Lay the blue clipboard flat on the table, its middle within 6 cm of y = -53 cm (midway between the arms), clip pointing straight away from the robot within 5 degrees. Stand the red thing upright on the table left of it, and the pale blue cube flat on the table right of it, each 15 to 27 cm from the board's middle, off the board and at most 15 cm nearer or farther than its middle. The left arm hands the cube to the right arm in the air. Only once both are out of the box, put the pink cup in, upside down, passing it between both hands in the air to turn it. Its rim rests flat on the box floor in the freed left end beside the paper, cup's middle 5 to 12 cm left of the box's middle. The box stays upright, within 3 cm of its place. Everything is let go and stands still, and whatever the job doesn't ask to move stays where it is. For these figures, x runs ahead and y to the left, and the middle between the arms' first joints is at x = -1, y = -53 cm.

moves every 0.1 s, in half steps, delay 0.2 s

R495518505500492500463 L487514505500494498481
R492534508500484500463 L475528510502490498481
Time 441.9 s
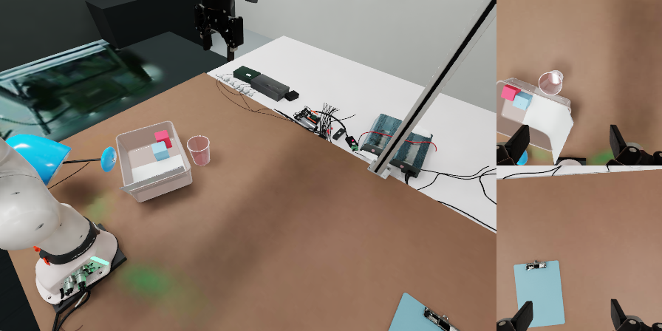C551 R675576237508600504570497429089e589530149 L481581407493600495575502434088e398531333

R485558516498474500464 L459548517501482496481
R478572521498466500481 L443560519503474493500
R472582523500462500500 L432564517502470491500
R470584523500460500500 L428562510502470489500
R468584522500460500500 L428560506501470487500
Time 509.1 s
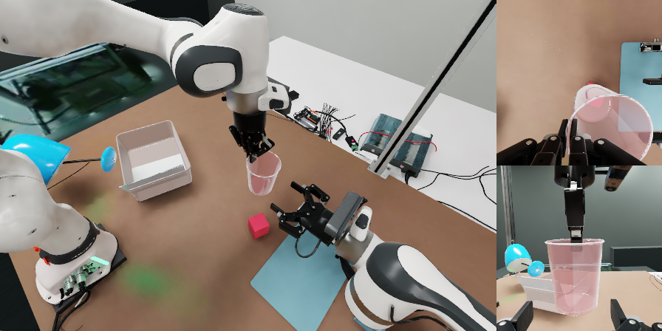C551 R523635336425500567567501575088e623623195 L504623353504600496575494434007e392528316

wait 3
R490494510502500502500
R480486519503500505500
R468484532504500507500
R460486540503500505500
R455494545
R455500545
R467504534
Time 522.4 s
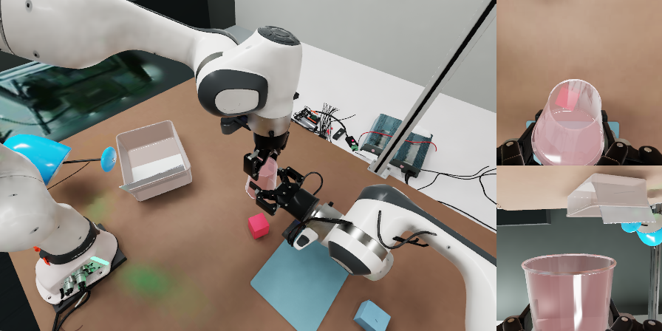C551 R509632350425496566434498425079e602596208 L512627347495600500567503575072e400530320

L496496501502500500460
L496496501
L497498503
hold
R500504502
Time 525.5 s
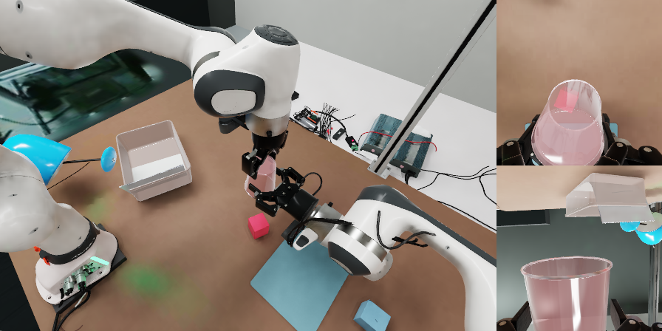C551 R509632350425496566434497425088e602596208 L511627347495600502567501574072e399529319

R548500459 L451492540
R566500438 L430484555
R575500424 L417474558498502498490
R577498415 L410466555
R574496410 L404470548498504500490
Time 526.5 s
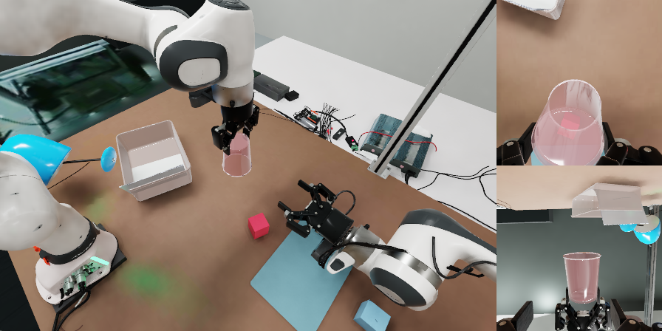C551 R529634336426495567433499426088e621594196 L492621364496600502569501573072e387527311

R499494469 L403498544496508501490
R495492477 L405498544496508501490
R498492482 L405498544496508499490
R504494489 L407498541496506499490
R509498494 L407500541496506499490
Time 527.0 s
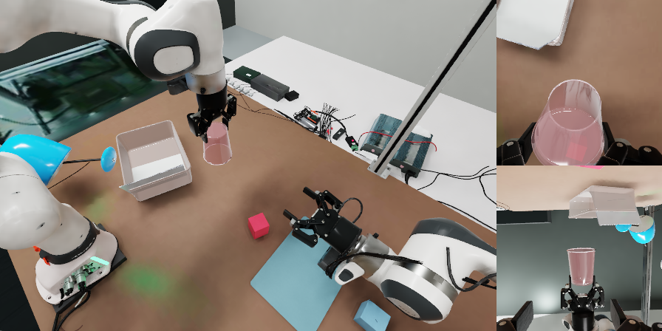C551 R530633331425495566434498425088e625592192 L476621374496600502573501569072e380527306

R508500498 L409502541498506500490
R504504501 L409506541498508500490
R501504504 L409510543498508500490
R499504504 L408514545498508500490
R497504505 L409518549500508502490
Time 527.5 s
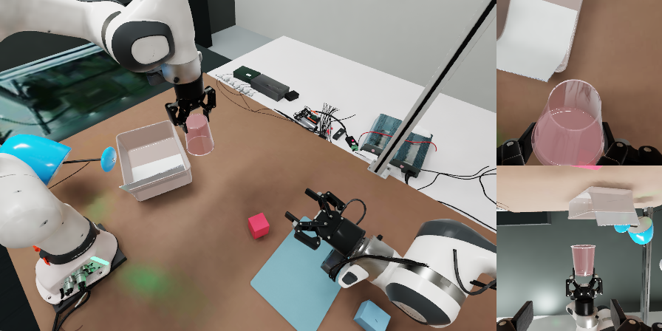C551 R531632329425496566434499425088e626589191 L461621384497600501575502566072e375528303

R497504505 L409522551502508502490
R497502505 L411526553503508503490
R497502505 L413530552504510501490
R497502505 L413534552504510501490
R497502505 L415538550504510501490
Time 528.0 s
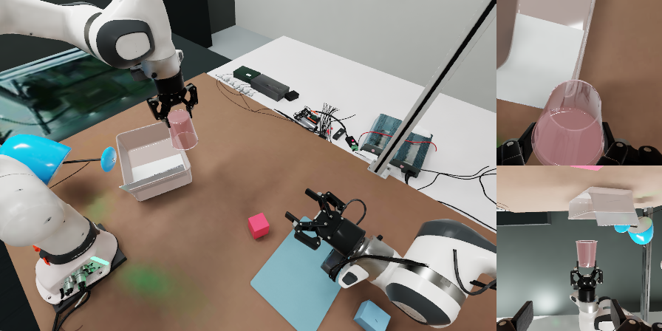C551 R531633329425496566434499425088e626589191 L446625393498600499578502563072e372528302

R497502505 L415542550503508503490
R499500504 L419546549503508503490
R501500506 L421552550503510503490
R503500505 L425560551501510504490
R503500505 L427566551501510504490
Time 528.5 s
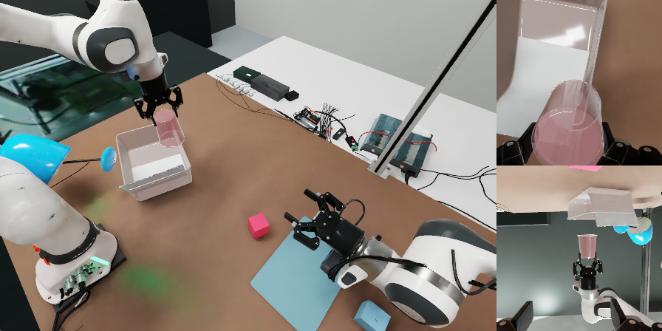C551 R531633329425497566434499425088e626589191 L432631401499600500581501559072e371528303

R501500506 L430570553499508504490
R501500504 L430572553499508506490
L430574553499510506490
L429574551499510506490
L429574551499510504490
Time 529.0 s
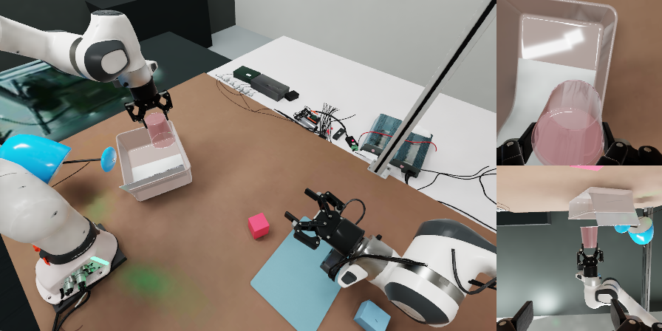C551 R531633330425496566434499425088e626589191 L419641409500600500583500556072e373527309

L429574549499510504490
L427576549499510506490
L429576549499508506490
L433578548499508504490
L438578545499510504490
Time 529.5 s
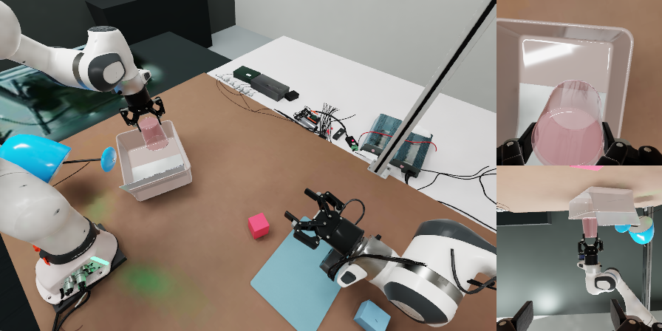C551 R531633330425496566434498425088e626590192 L408653417501600501585499552072e376527319

L455560537499508504490
L468554530497504503490
L477550528
L485538524
L484540522
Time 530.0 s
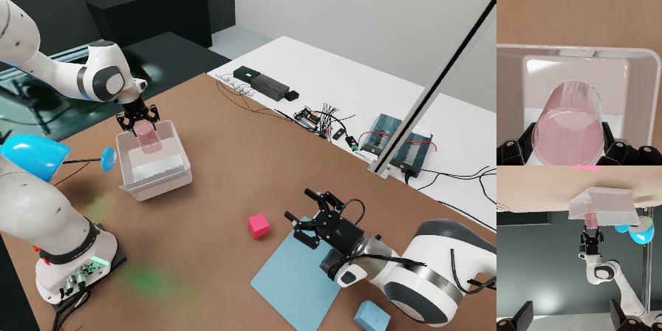C551 R531633330425496566434498425088e626590192 L399664422499600501587501548072e380528329

L486540520
L485538518
L487534517
L489530515
L491530514
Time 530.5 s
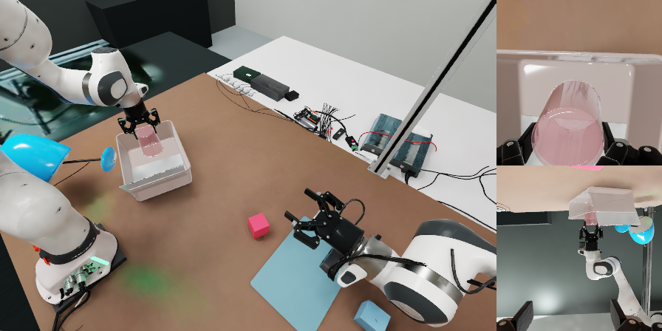C551 R531633330425496566434498425088e626590192 L397669423499600500588501548072e382529334

L491530514
L491532514
L491530514
L490524512
L492518512
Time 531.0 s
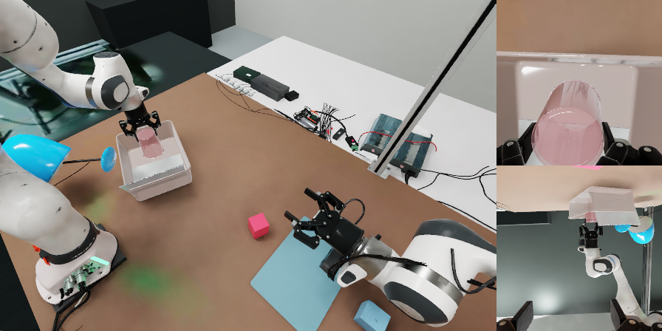C551 R531633330425496566434498425088e626590192 L397673424499600500588501548072e383530337

L492514512
L492512512
L494512512
L494512510
L495510507
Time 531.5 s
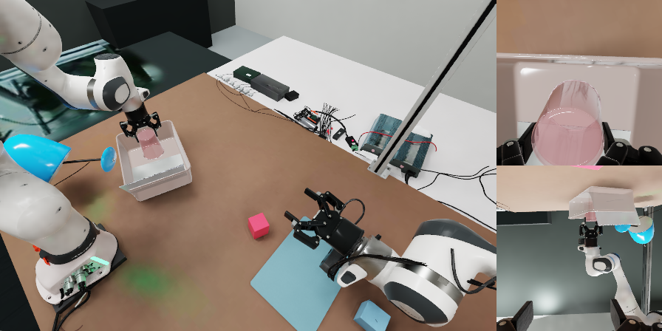C551 R531633330425496566434498425088e626590192 L396674424499600500588501548072e384531338

L499506504
hold
hold
L502496498
L502496498
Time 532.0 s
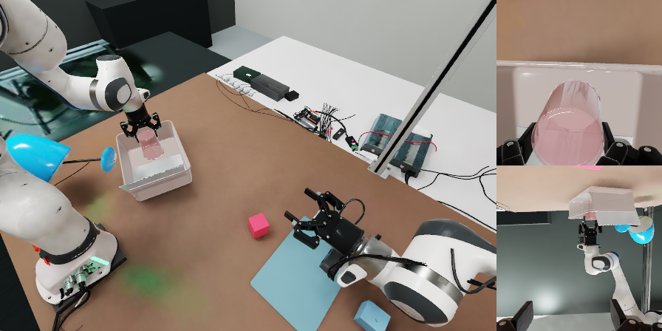C551 R531633330425496566434498425088e626590192 L395676425498600499588502548072e385532341

L502496498
L502496498
L502496498
L502496498
L502496498
L502496498
L503500497
L503502497502502500490
L503504497
L501506496
L501508494
L498508492
L498508492500500500516
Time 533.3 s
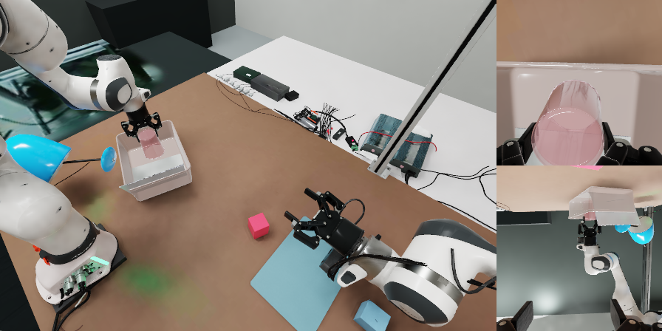C551 R531633330425496566434499425088e626590192 L396676426498600500588501547072e385532341

L498508492500500500516
L498508492500500500516
L498508492500500500514
L498508492
L499506494
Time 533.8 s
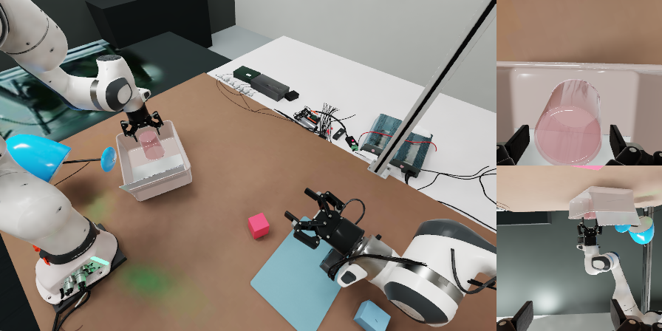C551 R531633330425496566434499425088e626590192 L396676426499600500588501547088e385532341

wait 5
L500484502
L500466502
L500440502
L500416500
L498398498
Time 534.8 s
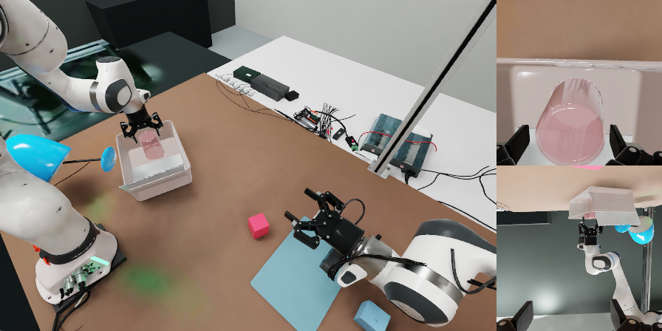C551 R531633330425496566434499425088e626590192 L396676425499600501588501547088e385531340

L493390495
L488390494
L487394495499496504500
L487408495499494506500
L485422495497494507500
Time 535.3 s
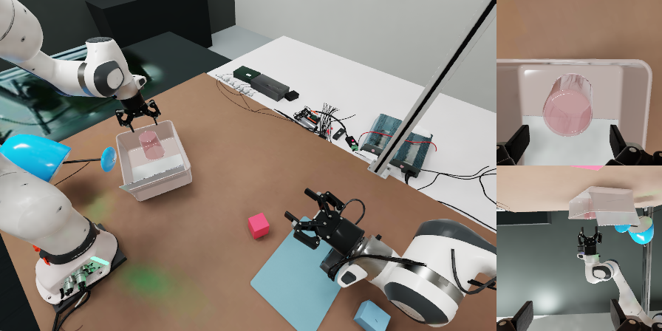C551 R531633330425496566434499425088e626590191 L398660426502600501589498546088e380528330

L484448493497494507500
L485468495498496509500
L485482495498496509500
L485488495496496509500
L487490495496494509500
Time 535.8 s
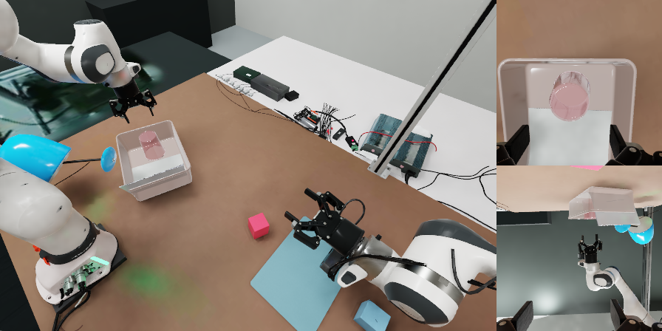C551 R531633330425496566434499425088e626590191 L398650426503600502589497546088e376527322

L487488495496494509500
L489488498497496507500
L494488501
L498492500
hold
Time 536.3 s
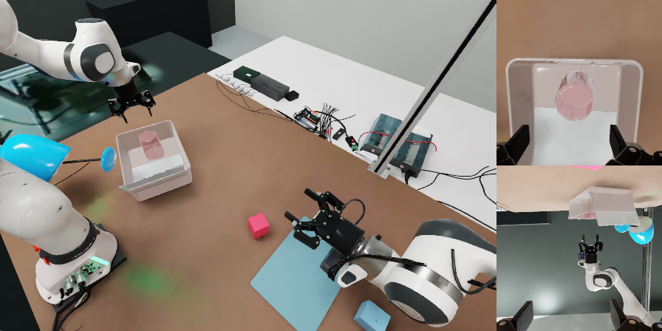C551 R531633330425496566434499425088e626590191 L396650425499600500588500547088e376527322

hold
hold
hold
hold
hold
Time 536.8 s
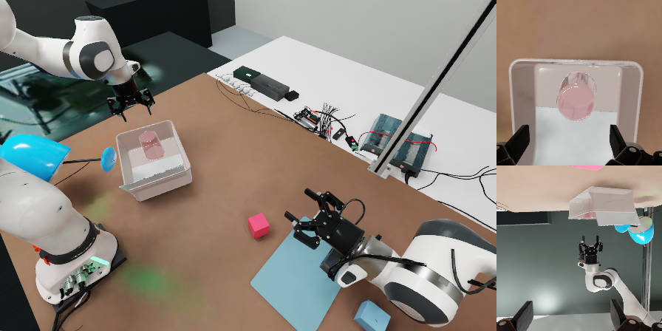C551 R531633330425496566434499425088e626590191 L396649425499600500588501548088e376527322

hold
hold
hold
hold
hold
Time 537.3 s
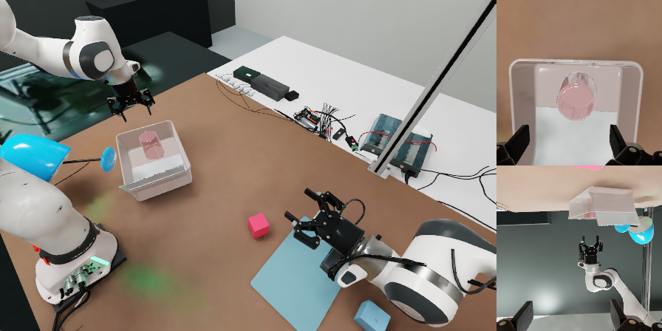C551 R531633330425496566434499425088e626590191 L396649425499600500588501548088e376527322

hold
hold
hold
hold
hold
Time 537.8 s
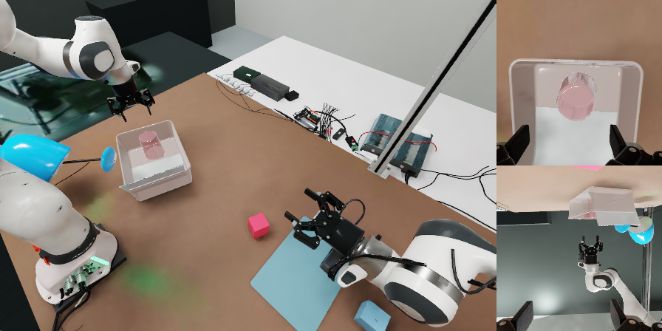C551 R531633330425496566434499425088e626590191 L396649425499600500588501548088e376527322

done
